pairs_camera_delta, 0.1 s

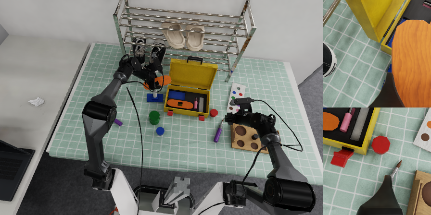R 344 43 867, -8 -3 100, 99 -10 8, 56. L -23 -133 942, 49 21 84, 33 85 -40, 56. Camera 910, 3 -50 -87

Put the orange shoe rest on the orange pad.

R: position x=+0 y=+0 z=+0 | L: position x=+35 y=+19 z=+7 rotation rx=+1.7 ry=+0.9 rz=+7.3 grip=-41
